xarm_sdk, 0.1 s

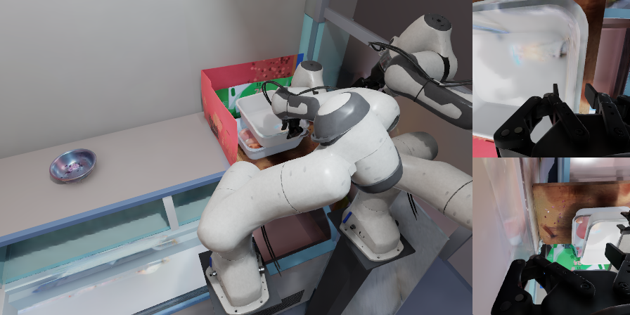R 286 -333 840, 46 1 -89, -3 100 0, 88. L 395 -120 637, 23 1 -97, -97 -5 -23, 45. Camera -427 391 1422, 67 -24 -70, -33 -94 0
right.set_servo_cartesian([285.9, -332.7, 840.0, -179.9, 27.6, -178.3])
right.set_gripper_position(850)
left.set_servo_cartesian([395.1, -119.9, 637.2, -167.0, -0.1, -87.1])
left.set_gripper_position(433)

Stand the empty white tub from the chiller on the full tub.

right.set_servo_cartesian([285.9, -332.8, 840.2, -179.9, 27.6, -178.3])
left.set_servo_cartesian([391.4, -120.4, 654.6, -166.9, 0.0, -87.1])
left.set_gripper_position(472)
